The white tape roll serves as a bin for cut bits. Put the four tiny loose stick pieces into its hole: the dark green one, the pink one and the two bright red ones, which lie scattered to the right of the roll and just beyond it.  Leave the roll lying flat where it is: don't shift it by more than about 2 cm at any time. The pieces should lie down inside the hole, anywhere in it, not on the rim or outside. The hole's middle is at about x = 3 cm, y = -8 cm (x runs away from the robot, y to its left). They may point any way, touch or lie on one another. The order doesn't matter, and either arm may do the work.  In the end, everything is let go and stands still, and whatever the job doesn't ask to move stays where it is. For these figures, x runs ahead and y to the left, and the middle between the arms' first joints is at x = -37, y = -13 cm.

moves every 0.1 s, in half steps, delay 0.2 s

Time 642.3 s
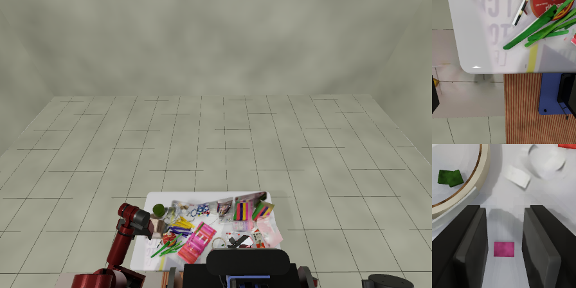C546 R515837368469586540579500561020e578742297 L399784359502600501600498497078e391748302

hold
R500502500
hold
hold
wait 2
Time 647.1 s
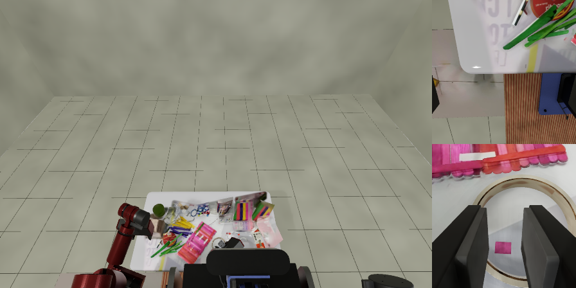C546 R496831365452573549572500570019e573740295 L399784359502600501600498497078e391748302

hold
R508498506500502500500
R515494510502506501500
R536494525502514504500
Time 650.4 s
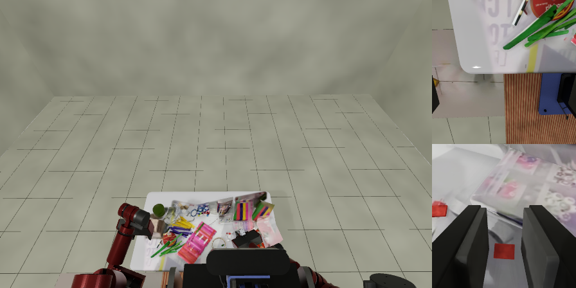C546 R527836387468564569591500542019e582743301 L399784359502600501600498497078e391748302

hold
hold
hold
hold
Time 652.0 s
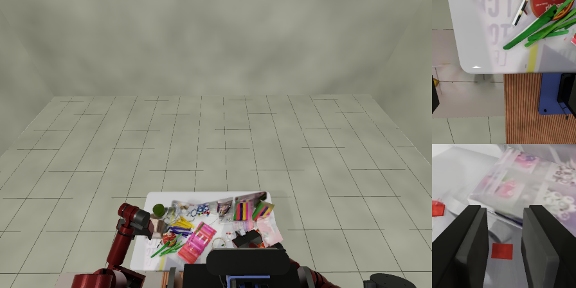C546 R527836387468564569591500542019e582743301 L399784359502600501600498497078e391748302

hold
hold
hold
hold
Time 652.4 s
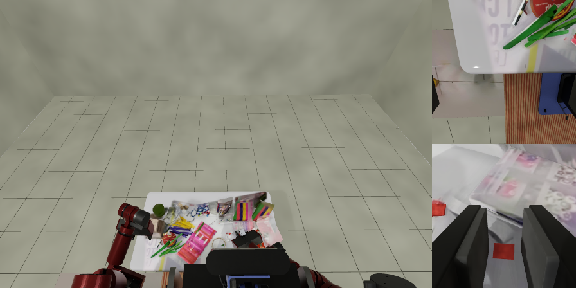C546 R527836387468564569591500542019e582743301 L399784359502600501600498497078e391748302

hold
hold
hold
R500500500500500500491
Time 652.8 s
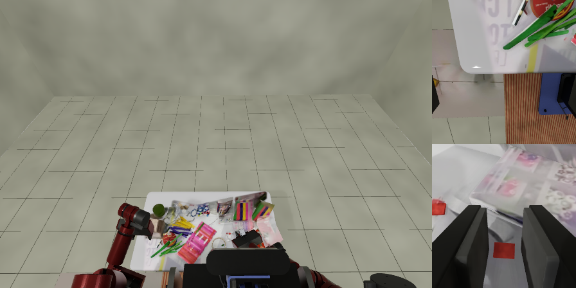C546 R527836387468564569591500542019e582743301 L399784359502600501600498497078e391748302

R500500500500500500491
hold
hold
hold
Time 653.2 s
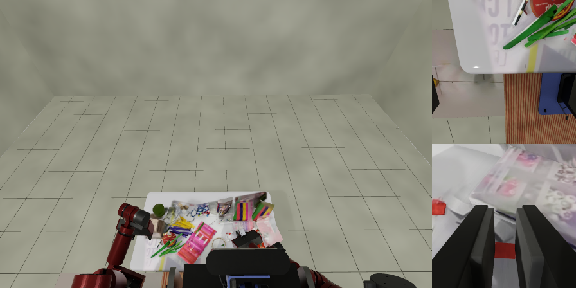C546 R527836387468564569591500542011e582743301 L399784359502600501600498497078e391748302

hold
R500498500503500502500
R500494500505500503500
R500492497508500503500
R500488497509500504500
R497486493508498506500
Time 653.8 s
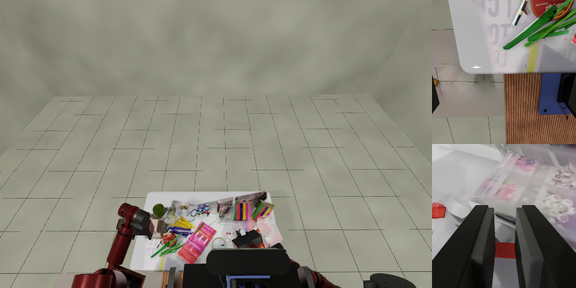C546 R527835387467562571591500542011e583743301 L399784359502600501600498497078e391748302

R496482492510500507500
R496484495507502507500
R492490490507500505500
R496494495
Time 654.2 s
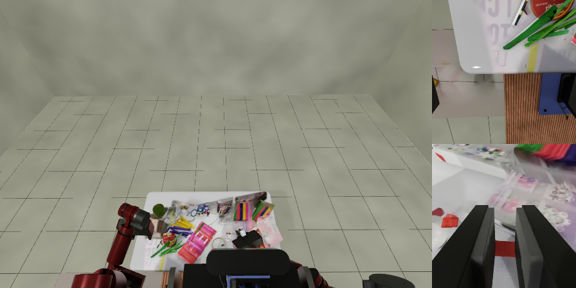C546 R526832385463555575590500544011e586744300 L399784359502600501600498497078e391748302

hold
hold
hold
hold
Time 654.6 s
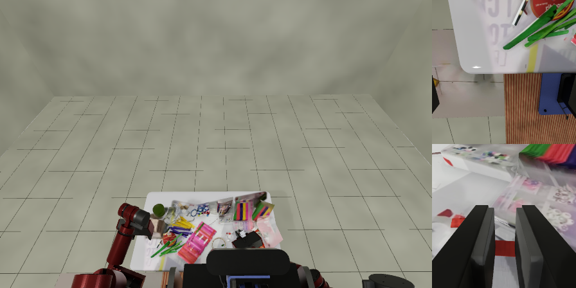C546 R526831385463553576590500543011e587745300 L399784359502600501600498497078e391748302

R490498493500498500500
R482496487498494499500
R466498476497490500500
R455498466497488500500
R442498457498486499500
R439500455497484498500
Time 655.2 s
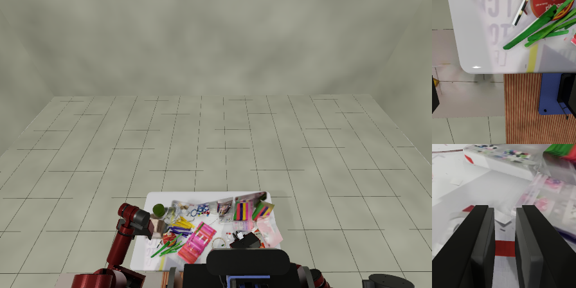C546 R520831381459554574587500548011e588745300 L399784359502600501600498497078e391748302

R437500453497484498500
R441498456498484499500
R450498463498486499500
R462500471498490499500
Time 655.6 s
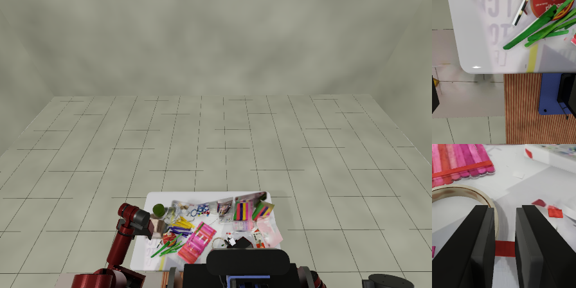C546 R508831371452556567581500558011e584744298 L399784359502600501600498497078e391748302

R477500484
R489498495
R497500498500498500511
R498500499500498500511
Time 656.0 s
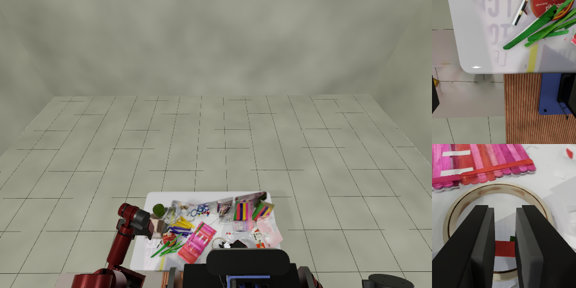C546 R501831366448557564578500563011e580743297 L399784359502600501600498497078e391748302

hold
hold
hold
hold
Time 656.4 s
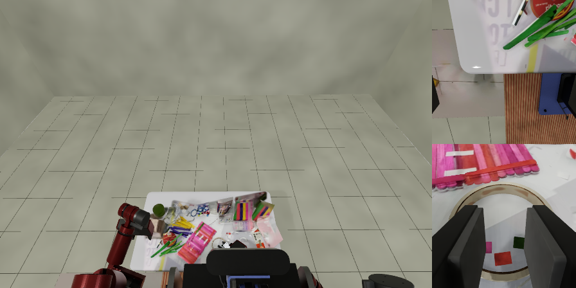C546 R501831366448557563577500564022e580743297 L399784359502600501600498497078e391748302

hold
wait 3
R501498508501500498540
R500494517502500497540
R501490530505498493539
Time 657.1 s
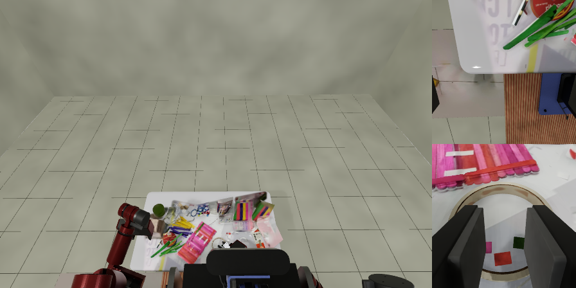C546 R501831367448558563577499564039e579743297 L399784359502600501600498497078e391748302

R504490539507498490519
R511488547511498488500
R513486551513494485500
R519490553512494484500
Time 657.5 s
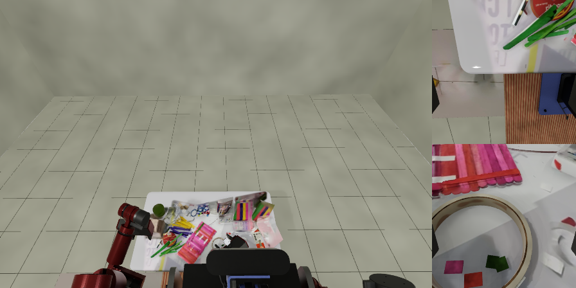C546 R502830373451558565577493564078e576741298 L399784359502600501600498497078e391748302

R524490556514494480500
R528492554514494480500
R530492551514494480500
R532494545514494480500
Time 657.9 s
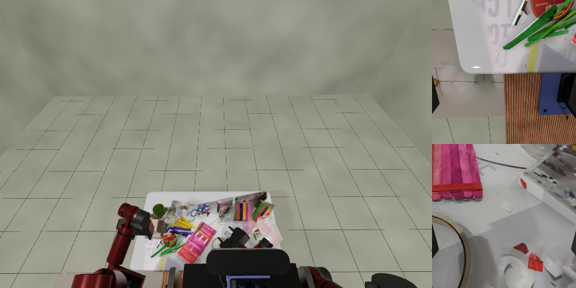C546 R506828383456559568573479565078e574740301 L399784359502600501600498497078e391748302

R530496541513494482500
R530502534509496484500
R528502530509496484500
R522504521506496487500
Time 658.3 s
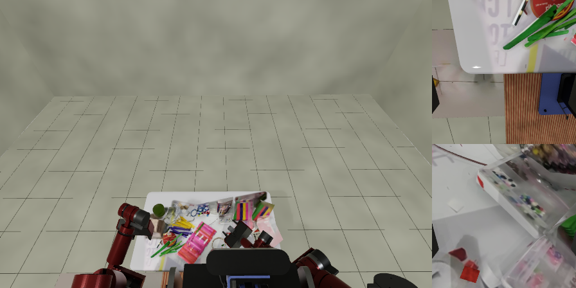C546 R514827392461559571567465566078e575740305 L399784359502600501600498497078e391748302

R520504514507498490500
R513506506505498493500
R507510497e490498498
R501506498
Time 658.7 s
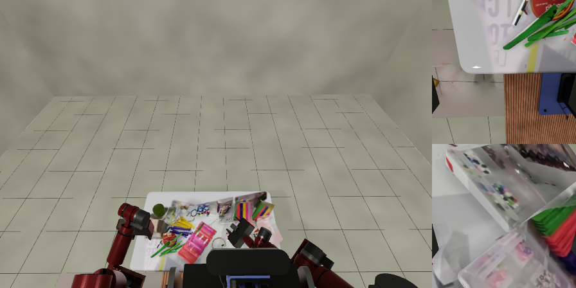C546 R519829396465559573562456565078e575739306 L399784359502600501600498497078e391748302

R500504497
R500502497
hold
hold
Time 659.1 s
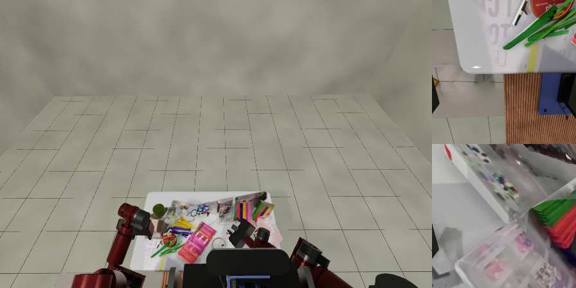C546 R520830396465559573561456565078e574739306 L399784359502600501600498497078e391748302

hold
hold
hold
hold
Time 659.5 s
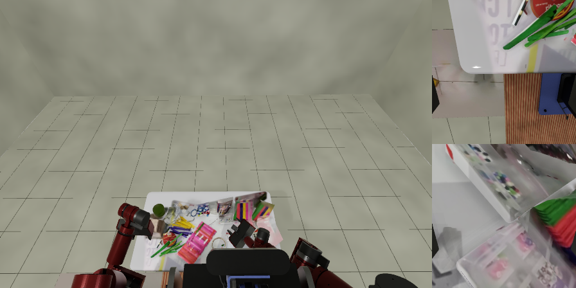C546 R520830395465559573561456565078e574740306 L399784359502600501600498497078e391748302

R501502498
R501504496
R502504497
R502504497
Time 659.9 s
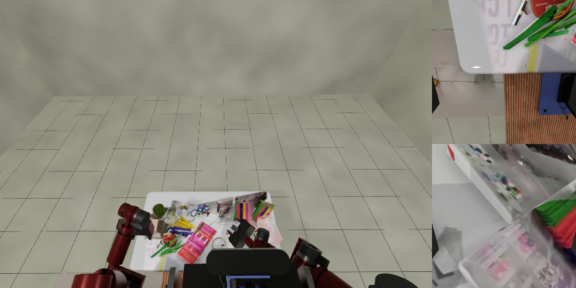C546 R519830395464558573561456565078e574740305 L399784359502600501600498497078e391748302

R502504497
R502504497
R503504500
R503502500
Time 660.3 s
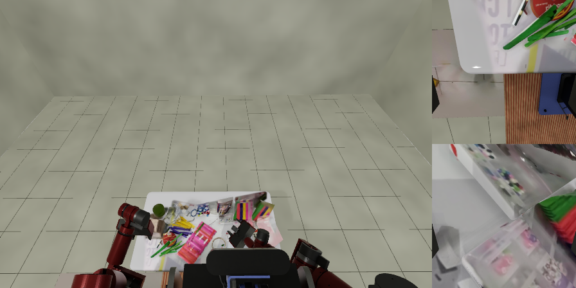C546 R520831394464558573561456565078e575741305 L399784359502600501600498497078e391748302

hold
hold
hold
hold
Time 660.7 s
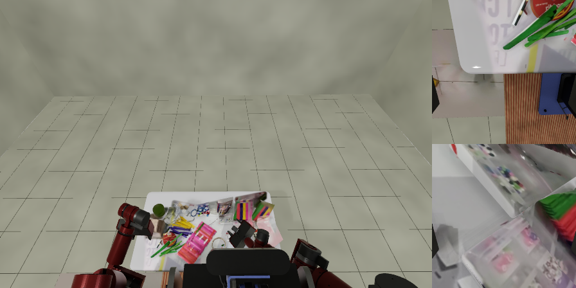C546 R520831394464558573561456565078e575741305 L399784359502600501600498497078e391748302

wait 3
R501502498498500503500
R503502500494502505500
R506502499493502503500
R502502494495500504500
hold
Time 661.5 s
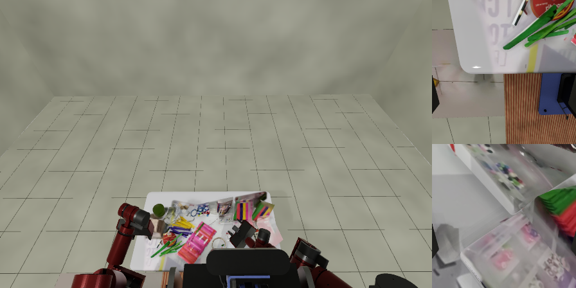C546 R521831394464560572563459566078e572738306 L399784359502600501600498497078e391748302

hold
hold
hold
hold
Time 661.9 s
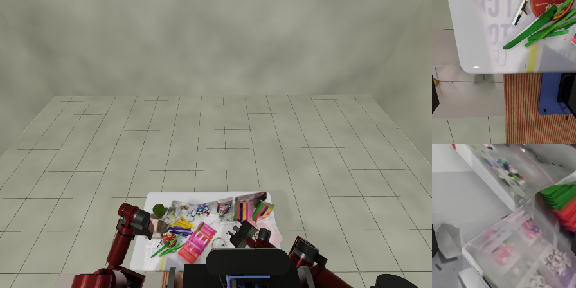C546 R521831394463560571564461566078e570736307 L399784359502600501600498497078e391748302

hold
R503502500498502503500
R505502496494502505500
R512504494491504506500
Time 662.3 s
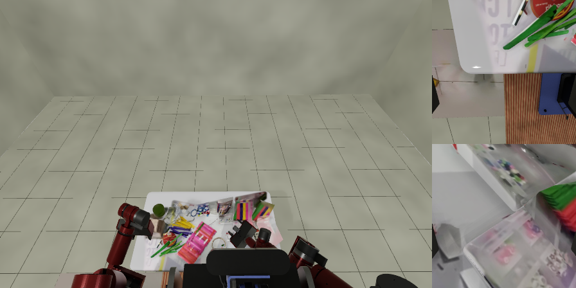C546 R521832394463560571564461566078e569736307 L399784359502600501600498497078e391748302

R512502494490504508500
R511504491490504508500
R514504490490504508500
R515504489489504509500
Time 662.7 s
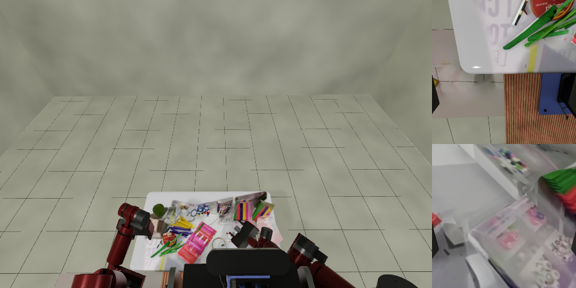C546 R523832392461563568567469567078e567732310 L399784359502600501600498497078e391748302

R516506487490504508500
R515504489491504506500
R512504489491504506500e507484522
R510502492495504504500e509488519
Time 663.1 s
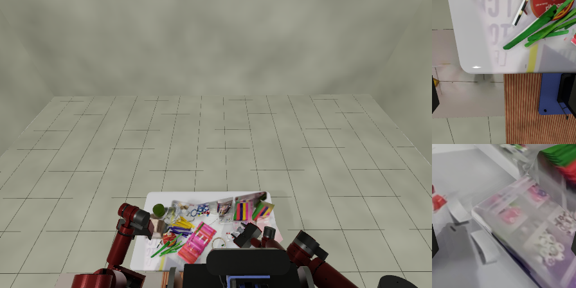C546 R526834389459565564571479567078e566728313 L399784359502600501600498497078e391748302

R510502497498504503500
R504498498
R502494501
R491490496496500499460
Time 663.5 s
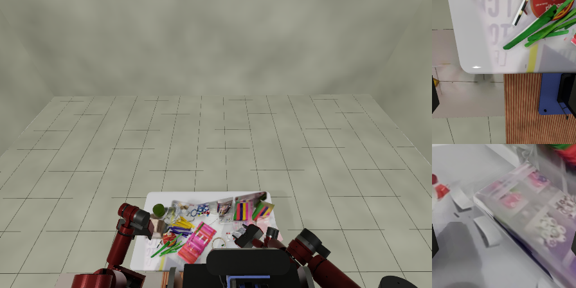C546 R528834388459566562573483567078e567725316 L399784359502600501600498497078e391748302

R481488489494502498460
R473490483489510502460
R466498476482516505478e498476513
R467504477481520509491e510490514
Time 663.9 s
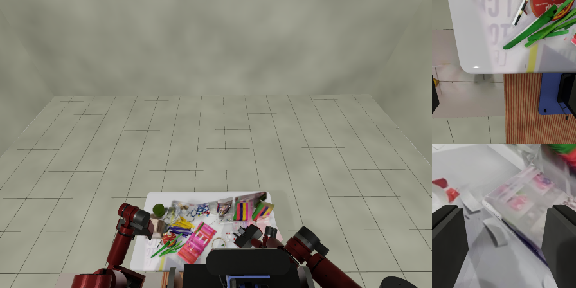C546 R526832386460569560574485566037e565722316 L399784359502600501600498497078e391748302

R475510480482522512500
R484514484487516508500
R491512491492510504500
R496506495496506502500
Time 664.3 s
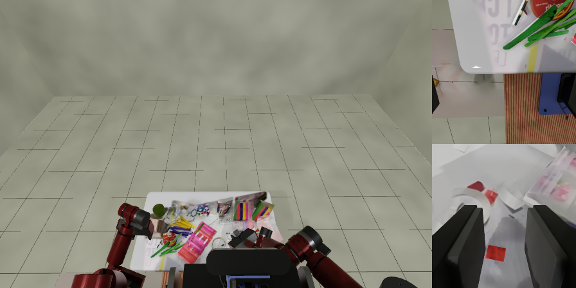C546 R520834381464575556583497556023e565720318 L399784359502600501600498497078e391748302

hold
hold
hold
hold
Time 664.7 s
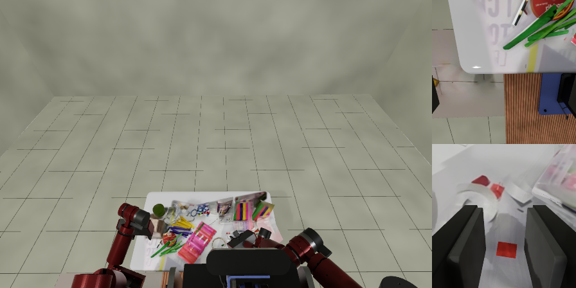C546 R519835380466576556585499553022e566722317 L399784359502600501600498497078e391748302

R502502501
R504504501
R503504500
hold
R500502500
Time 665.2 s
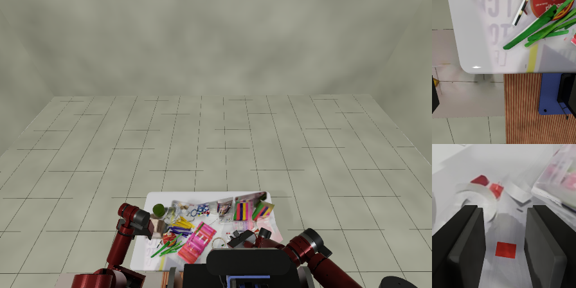C546 R519835380465576556585500553022e567722317 L399784359502600501600498497078e391748302

R502504501
hold
hold
hold
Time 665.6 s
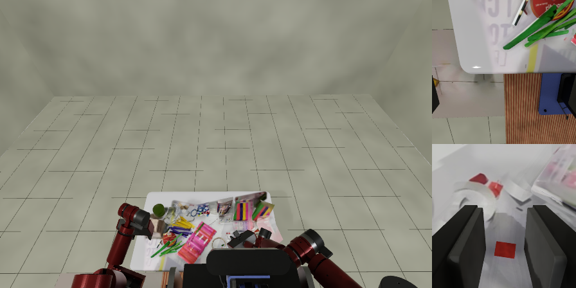C546 R519836380465576556585500553022e567723317 L399784359502600501600498497078e391748302

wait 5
R500498500
hold
hold
hold
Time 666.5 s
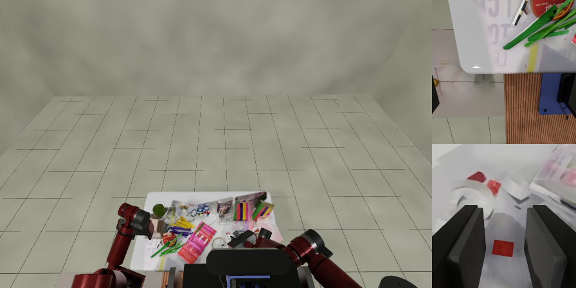C546 R520836380466576556585500553022e568723317 L399784359502600501600498497078e391748302

R500502500
R500504500
hold
hold
hold
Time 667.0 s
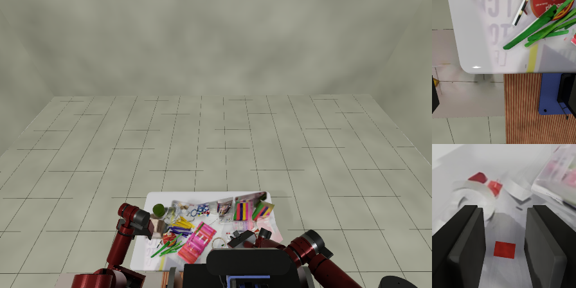C546 R519836380465576556585500553022e568723317 L399784359502600501600498497078e391748302

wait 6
R500502500
hold
hold
hold
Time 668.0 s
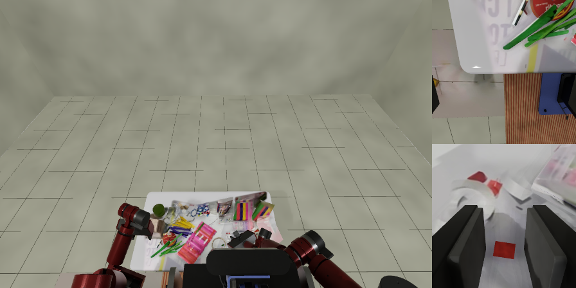C546 R519836380465576556585500553022e568724317 L399784359502600501600498497078e391748302

hold
hold
R500500500
R503500500500500500487
R500500500500500500487
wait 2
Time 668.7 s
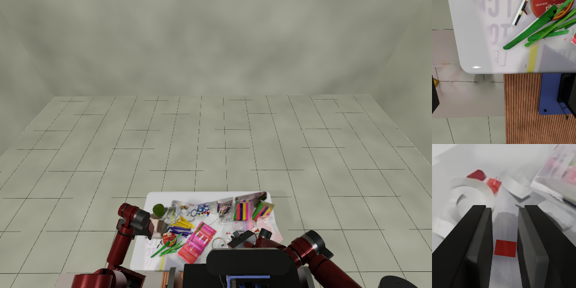C546 R520836380465576556585500553011e568724317 L399784359502600501600498497078e391748302

hold
hold
R499498502502498501500
R499496502503498502500
R497492505505500503500
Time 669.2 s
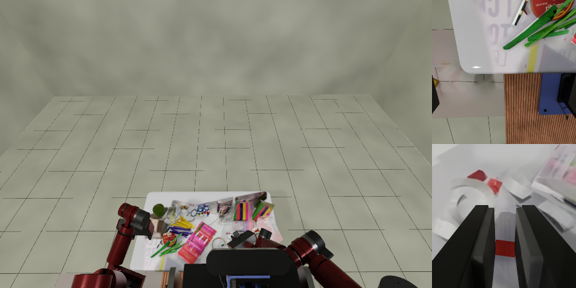C546 R519836380465575556585500553011e568724317 L399784359502600501600498497078e391748302

R491486506507500505500
R488482506507500505500
R484480508505498503500
R482484505505498503500e498494503
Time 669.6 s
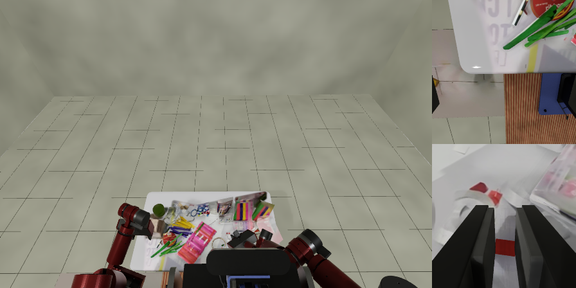C546 R519834381463572558585500553011e566723316 L399784359502600501600498497078e391748302

R483488500
R494496498
R496496499
hold
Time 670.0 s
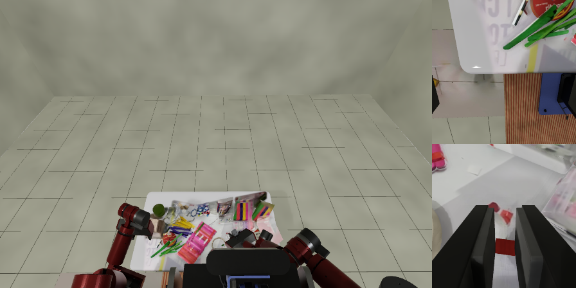C546 R516832382462570560584500554011e564722316 L399784359502600501600498497078e391748302

hold
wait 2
R490498493503496502500
R482496485505492503500
R469498471507486505500
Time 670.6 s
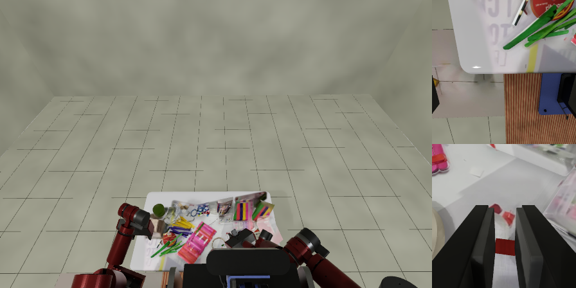C546 R515831382461570560584500554011e564722315 L399784359502600501600498497078e391748302

R458498463508480506500
R452502457508478506500e515520496
R452502457508480506500e524526497
R464508465504486508500
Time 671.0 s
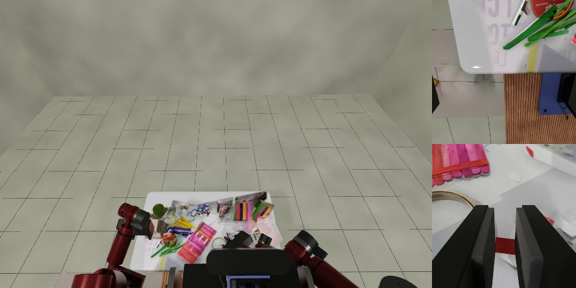C546 R507830376451564559576500565011e563724313 L399784359502600501600498497078e391748302

R465510466504484508500
R479510478504490505500
R492510490
R498506496500500500506
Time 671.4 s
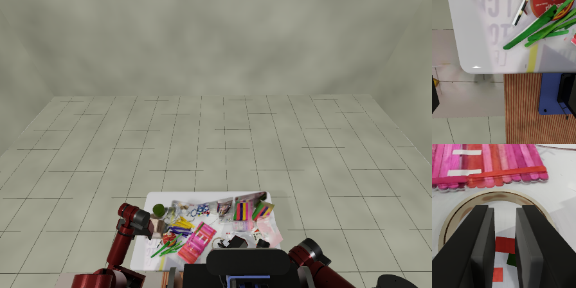C546 R499831368441559555568500574011e567729310 L399784359502600501600498497078e391748302

R501502498500500500506
hold
hold
hold
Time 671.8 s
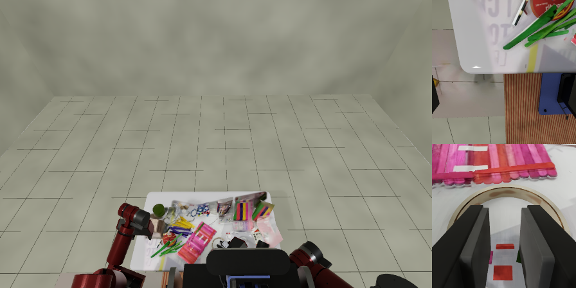C546 R498832367440559555567500574017e567731308 L399784359502600501600498497078e391748302

hold
hold
hold
hold
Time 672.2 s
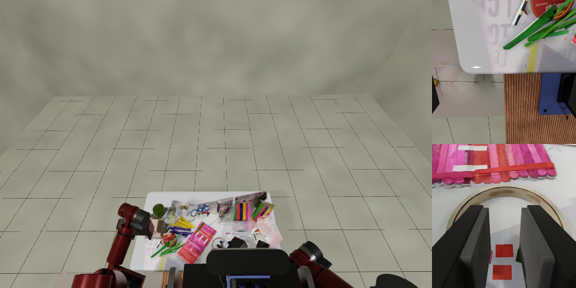C546 R498832367440559555567500574017e567731309 L399784359502600501600498497078e391748302

hold
R500492500500500503500
R500486500504500505500
R500474500507500507540
R502466497510500510540
R506464499505500506540e511470537
R506464499500500500524e515460548
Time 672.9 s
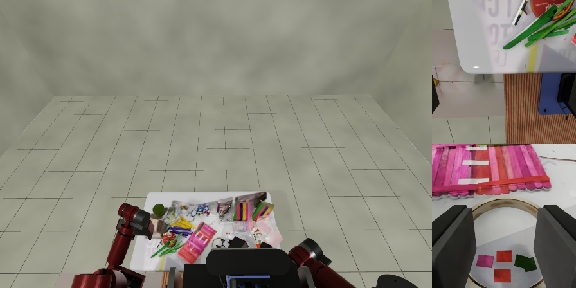C546 R499828367437553557567500574044e567728311 L399784359502600501600498497078e391748302

R505470506499502502509
R503480502
R503490500
Re510500507
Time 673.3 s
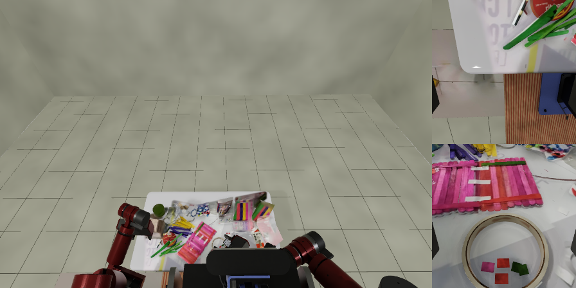C546 R499822367437552558567500574078e568722318 L399784359502600501600498497078e391748302

Re509504504
hold
hold
hold
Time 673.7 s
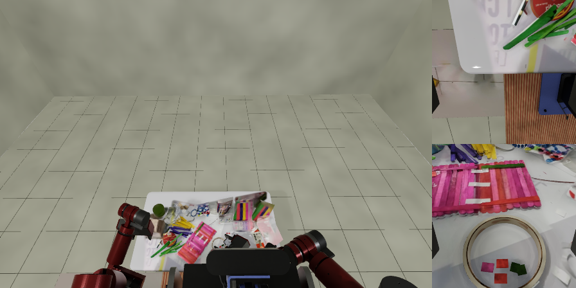C546 R500821367436551558567500574078e569721320 L399784359502600501600498497078e391748302

hold
hold
hold
hold
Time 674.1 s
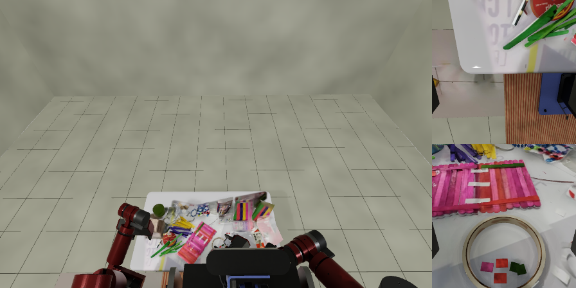C546 R500821367436551558567500574078e569721320 L399784359502600501600498497078e391748302

hold
hold
hold
hold
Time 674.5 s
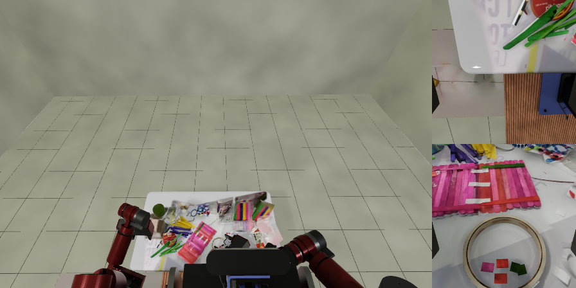C546 R500821367436551558567500574078e569721320 L399784359502600501600498497078e391748302

hold
hold
hold
hold
